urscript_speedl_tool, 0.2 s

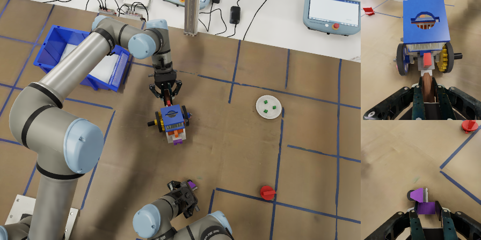R 32 951 9, 41 88 26, 51 2 -86, 39. L -50 914 374, 11 75 -65, -99 0 -16, 23. Camera 972, 0 95 31, 100 0 0

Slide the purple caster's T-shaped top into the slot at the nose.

speedl(in_tool([-0.001, -0.001, 0.002, 0.00, 0.00, 0.00]), a=5) # right
rq_move(111) # right
speedl(in_tool([0.000, 0.000, 0.000, 0.00, 0.00, 0.00]), a=5) # left
rq_move(254) # left
